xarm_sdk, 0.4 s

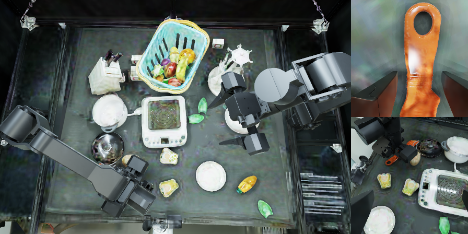R -86 -123 306, -18 72 -67, 97 25 1, 86. L -214 136 12, 1 2 -100, -87 49 0, 42. Camera -241 -23 878, 29 0 -96, -2 -100 -1
right.set_servo_cartesian([-85.7, -123.3, 305.7, 178.9, -47.8, 105.2])
right.set_gripper_position(848)
left.set_servo_cartesian([-213.8, 135.6, 12.2, -179.9, 1.2, -119.3])
left.set_gripper_position(412)

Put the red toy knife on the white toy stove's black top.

right.set_servo_cartesian([-85.7, -123.3, 305.8, 178.9, -47.9, 105.2])
left.set_servo_cartesian([-212.8, 134.6, 13.3, -179.6, 1.0, -119.3])
left.set_gripper_position(0)
